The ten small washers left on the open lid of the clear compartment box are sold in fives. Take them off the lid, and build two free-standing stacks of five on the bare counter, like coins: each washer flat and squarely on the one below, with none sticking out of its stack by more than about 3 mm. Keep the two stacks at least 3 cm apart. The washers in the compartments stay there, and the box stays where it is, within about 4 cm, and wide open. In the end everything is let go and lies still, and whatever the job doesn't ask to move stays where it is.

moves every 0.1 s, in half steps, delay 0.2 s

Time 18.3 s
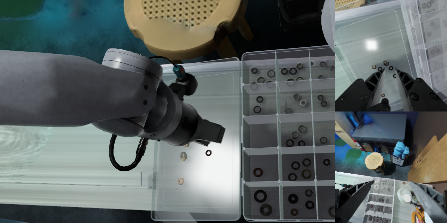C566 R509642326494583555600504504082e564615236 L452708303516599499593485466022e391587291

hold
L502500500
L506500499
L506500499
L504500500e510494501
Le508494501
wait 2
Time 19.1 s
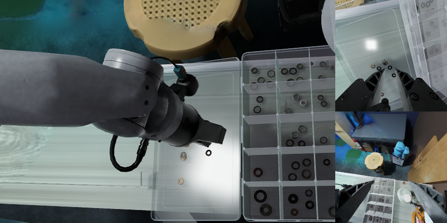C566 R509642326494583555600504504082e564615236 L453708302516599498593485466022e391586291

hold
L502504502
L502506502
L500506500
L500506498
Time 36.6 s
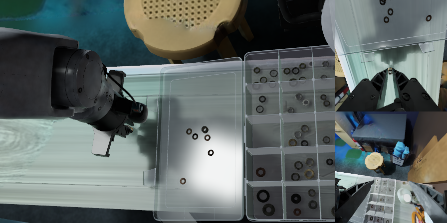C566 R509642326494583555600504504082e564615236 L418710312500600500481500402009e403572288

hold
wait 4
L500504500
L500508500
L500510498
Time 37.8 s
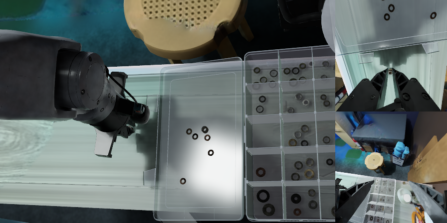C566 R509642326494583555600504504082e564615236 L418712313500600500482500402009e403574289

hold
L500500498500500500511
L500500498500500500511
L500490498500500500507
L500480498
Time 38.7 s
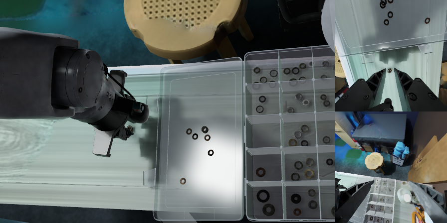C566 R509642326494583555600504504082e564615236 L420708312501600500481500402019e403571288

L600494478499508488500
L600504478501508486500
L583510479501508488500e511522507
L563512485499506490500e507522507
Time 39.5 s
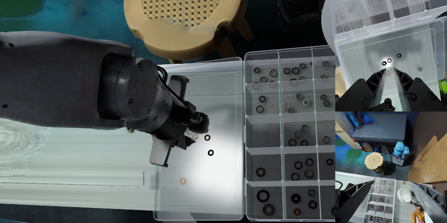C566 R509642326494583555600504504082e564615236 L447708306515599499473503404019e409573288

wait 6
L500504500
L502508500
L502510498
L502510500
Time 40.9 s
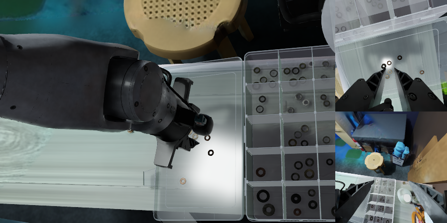C566 R509642326494583555600504504082e564615236 L448710306515599499473503404019e410575289

L500502502500500498488
L500500502500500498488e514496497
L498502498500500500494e514496497
L496502498
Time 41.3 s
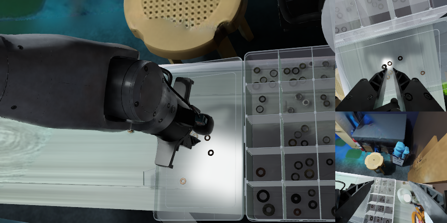C566 R509642326494583555600504504082e564615236 L449710306516599499474504404010e410576289

L496500498
hold
hold
hold
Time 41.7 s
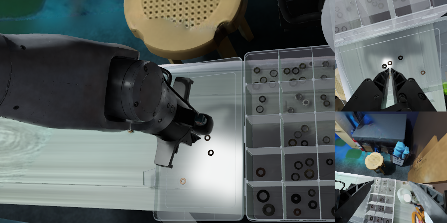C566 R509642326494583555600504504082e564615236 L449710306516599500473504404004e411575289

hold
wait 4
L500496500
L500494500
L500490502502512500516
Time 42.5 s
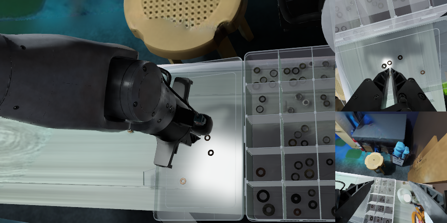C566 R509642326494583555600504504082e564615236 L448710306516599499473504404004e411575288

L498488504504524500516
L495492506506536499508
L493496507506544499500
L492498505506540501500
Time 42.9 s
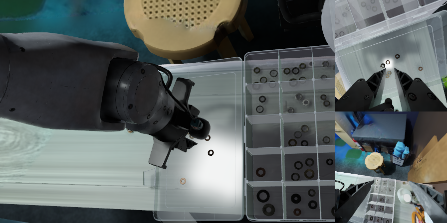C566 R509642326494583555600504504082e564615236 L448709305516599499461505408019e412573288

L495498506508536501500
L499500506506522499500
L498500504502508500500
L500498504
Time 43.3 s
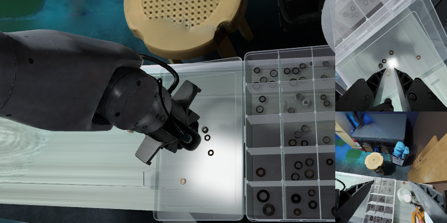C566 R509642326494583555600504504082e564615236 L446709305515599498437508422019e415572287

L502498504
L502498504
L502498504
L502498504
L502500504
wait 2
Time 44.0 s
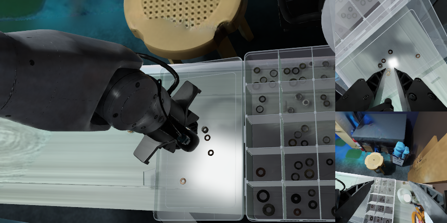C566 R509642326494583555600504504082e564615236 L446709306515599498436509424019e416572287

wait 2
L500504500
L502508500
L500508500
L500508500
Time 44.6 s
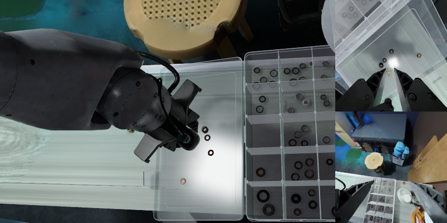C566 R509642326494583555600504504082e564615236 L446709306515599499435509424019e416572287

L500506502
L498506500
L498504500
hold
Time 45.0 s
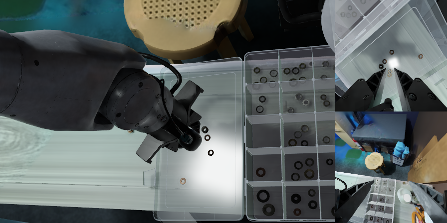C566 R509642326494583555600504504082e564615236 L447710306515599499435509424019e416573287

L498502500500500500488
L498502500500500500488
L498500500500500500495
hold
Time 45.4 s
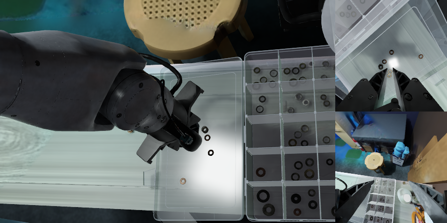C566 R509642326494583555600504504082e564615236 L447710306515599498435509424011e416574287

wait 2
L498492500
L498484500
L484478505500500502500
L469476509500500504500
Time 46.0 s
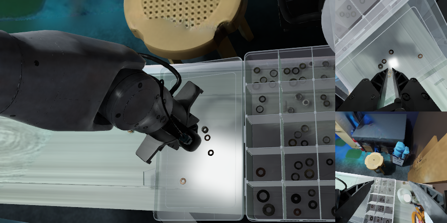C566 R509642326494583555600504504082e564615236 L446710306515599498435509424009e416573287

L439480513501500510500
L417486517501500512500
L407498520503500512500
L405506520503498512500
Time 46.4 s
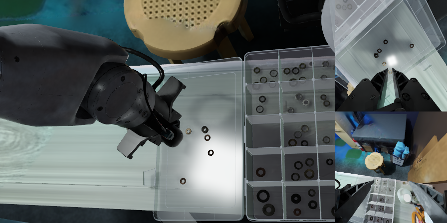C566 R509642326494583555600504504082e564615236 L437706308510599499434506425009e414569286

L423512514501498510500e471508508
L441514511501500510500e475514508
L472512506
L492510503
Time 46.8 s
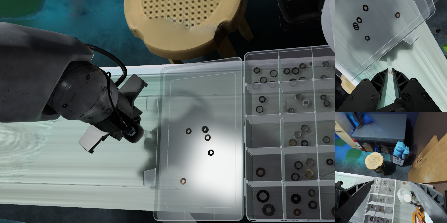C566 R509642326494583555600504504082e564615236 L420707312502600500434501425009e409569286

L500506500
hold
hold
hold
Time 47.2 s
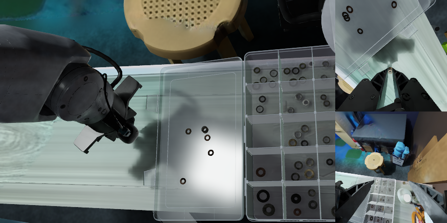C566 R509642326494583555600504504082e564615236 L418709312500600500434500425009e408571287

L500504502
L500510502
L500510502
L498508500
hold
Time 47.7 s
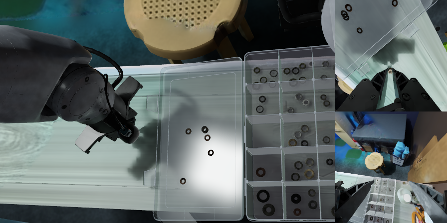C566 R509642326494583555600504504082e564615236 L418710312500600500434500425009e408572288

hold
hold
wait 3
L500500500500500500511
L500498500500500500511
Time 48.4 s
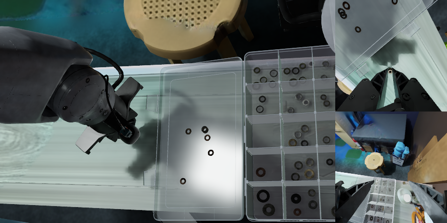C566 R509642326494583555600504504082e564615236 L417711312500600500434500425009e408572288

L500490500500498500507
L500482500
L518476498498486496500
L536476495498474494500
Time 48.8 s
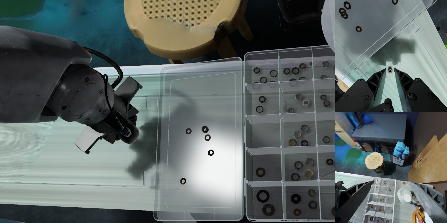C566 R509642326494583555600504504082e564615236 L417710312500600500434500425019e408572288

L564480493497462490500
L583486487495450488500
L591496486493446489500
L593504486493446487500
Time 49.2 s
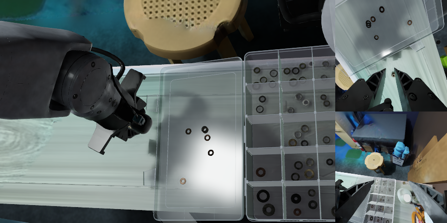C566 R509642326494583555600504504082e564615236 L426706311505600499455501411019e406570287

L577510486495454488500
L561512489495460490500
L534510493497476492500e487520507
L514508497500492496500e488512505
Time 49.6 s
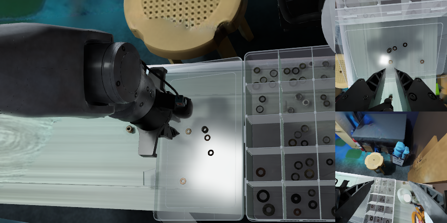C566 R509642326494583555600504504082e564615236 L442707309513599499491500400019e405573288

L504504496
L506500496
L504498498
L504498498
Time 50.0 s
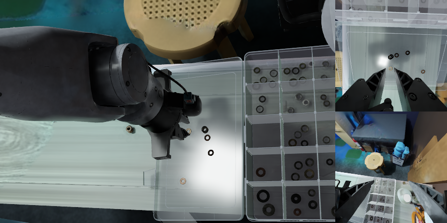C566 R509642326494583555600504504082e564615236 L444708309515599499499500400019e404575289

L504498498
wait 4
L502504500
L502510500
L502512502
L502510502
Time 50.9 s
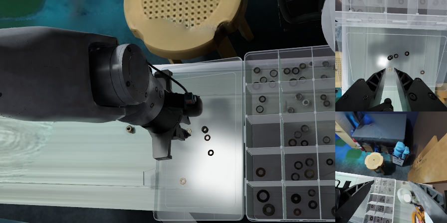C566 R509642326494583555600504504082e564615236 L445709308515599499499499400019e404576289

L500508502
L500506500
L500504500e516498499
L500504500e518498498
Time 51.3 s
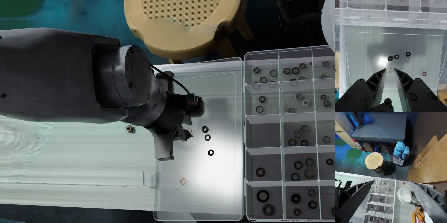C566 R509642326494583555600504504082e564615236 L445710308515599499499499400019e405577290

L496502504500500502487
L496502504500500500487
L498502502500500500495
hold
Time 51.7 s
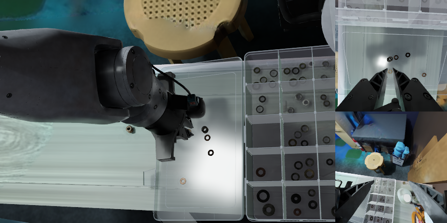C566 R509642326494583555600504504082e564615236 L445711308515599499499499400011e406577290

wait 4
L500490500
L500480500
L474472504502500504500
L449472508503500508500
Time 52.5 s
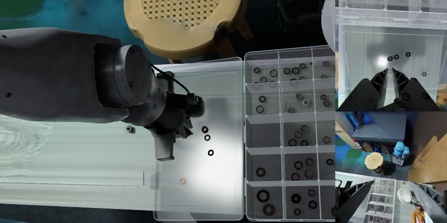C566 R509642326494583555600504504082e564615236 L445710308515599498499498400009e406576289

L411482515501500514500
L389492519501500516500
L397504517501498514500
L415510511501498512500
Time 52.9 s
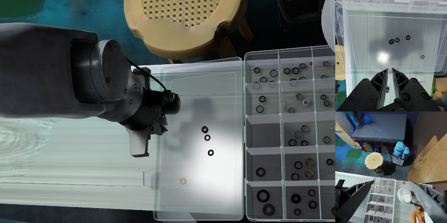C566 R509642326494583555600504504082e564615236 L432706310508600499499499400009e403571288

L454510506501500508500
L484510503
L500506502e492506503
L500500500
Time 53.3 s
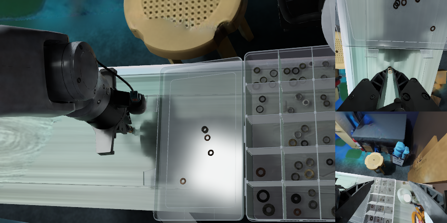C566 R509642326494583555600504504082e564615236 L418708312501600500499500400009e400571288

L504498500
hold
hold
hold
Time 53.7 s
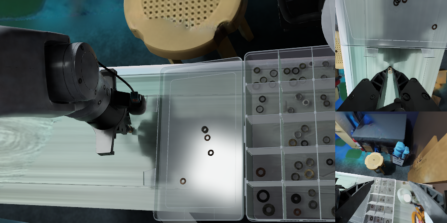C566 R509642326494583555600504504082e564615236 L417709312500600500499500400009e399572288

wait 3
L500504502
L500510502
L500512502
L500510500
L500504502
hold
hold
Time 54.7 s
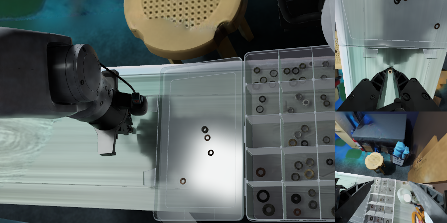C566 R509642326494583555600504504082e564615236 L417710312500600500499500400009e399573289

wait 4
L500500498500500502511
L500500498500500502511
L500494500500500500507
L500486500
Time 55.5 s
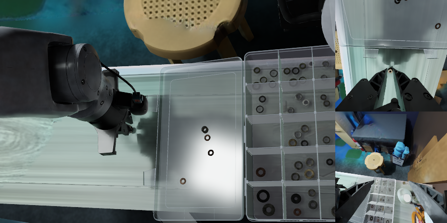C566 R509642326494583555600504504082e564615236 L417710313500600500499500400015e399573288

L515478485500490498500
L528476470499482494500
L554482445497476490500
L568488428497470488500
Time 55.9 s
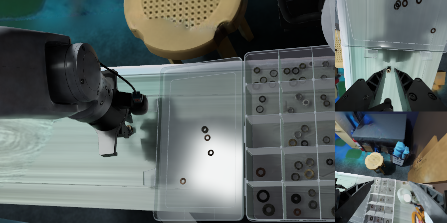C566 R509642326494583555600504504082e564615236 L419707310501600500504500400019e399571288

L579498415495468488500
L579504411495466488500
L566510424495472488500e487528509
L549514438493476491500e489532511
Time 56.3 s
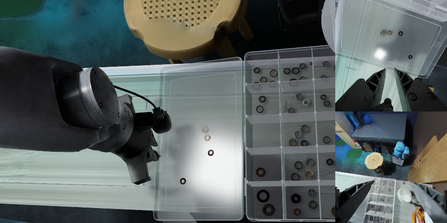C566 R509642326494583555600504504082e564615236 L433706297509600500528498404019e396570287

L527512468496484494500
L509508483498496496500
L500504496
L498502496
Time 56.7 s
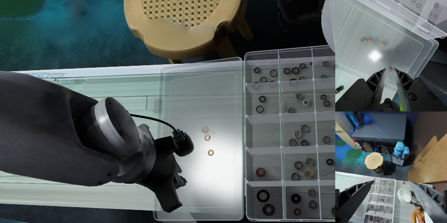C566 R509642326494583555600504504082e564615236 L442708288515599499541493409019e395575289

hold
hold
L498504498
L498510498
L498512500
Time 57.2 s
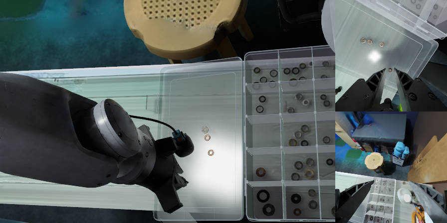C566 R509642326494583555600504504082e564615236 L442709287516599499541492409019e395576289

L498510500
L498506500e518498500
L498506500e522494500
L498502504
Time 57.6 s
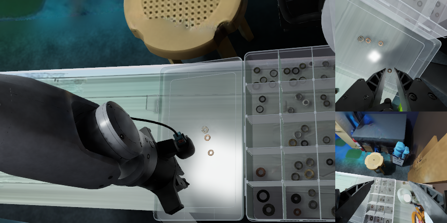C566 R509642326494583555600504504082e564615236 L442711287516599499541492409019e395577289

L498502504
L498502504500500502487
L498500504500498502487
L500500500500500500495
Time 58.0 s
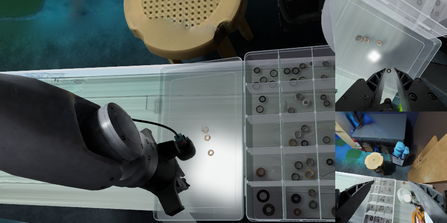C566 R509642326494583555600504504082e564615236 L442711287516599499541492409016e398576289

Le510496499
Le510496499
hold
hold
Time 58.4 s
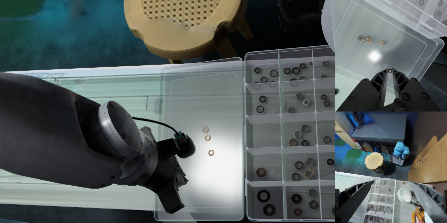C566 R509642326494583555600504504082e564615236 L442711287516599499541493409009e398576289

hold
L500492498
L500482498
L485476509500498504500
L471472518501498506500
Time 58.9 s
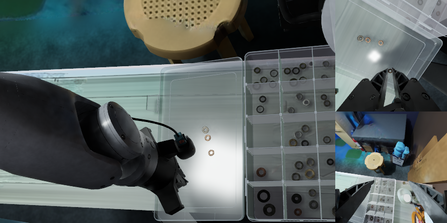C566 R509642326494583555600504504082e564615236 L442710287516599499541492409009e399575289

L446478531503500510500
L425486540503500512500
L415500543501498512500
L414510549503496514500
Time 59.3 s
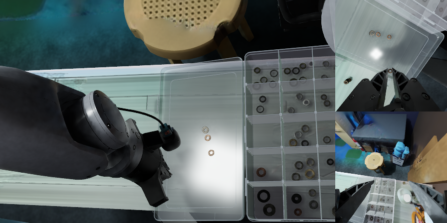C566 R509642326494583555600504504082e564615236 L434706290511599499541495409009e396570287

L429516540503496514500
L446520531501498510500
L471518514e488518505
L488514505e492516505
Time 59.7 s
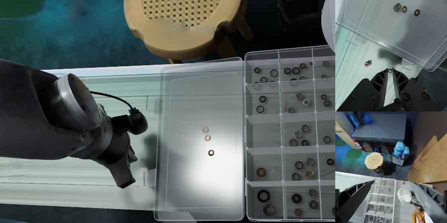C566 R509642326494583555600504504082e564615236 L419708298502600500542499409009e394570287

L500506502
hold
L500498504
hold
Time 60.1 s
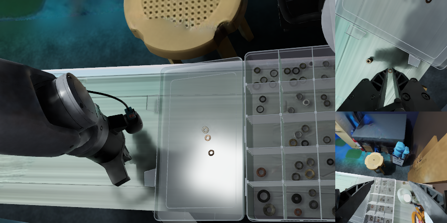C566 R509642326494583555600504504082e564615236 L416711299501600500542499409009e393572288

hold
L502506502
L502512502
L500512500
L500508500
L500504500
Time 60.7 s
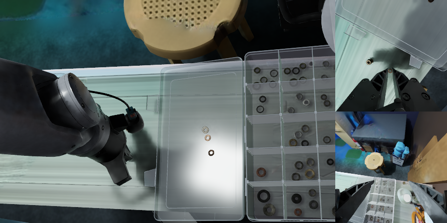C566 R509642326494583555600504504082e564615236 L416712299501600500543500409009e393573288

hold
hold
hold
L500500500500500502511
L500500500500500502511
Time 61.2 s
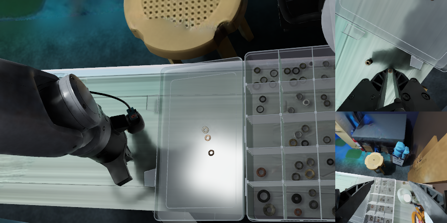C566 R509642326494583555600504504082e564615236 L416713299501600500543500410009e393574288

L500490500500500500507
L500482500
L514472499500494498500
L528468498498488498500
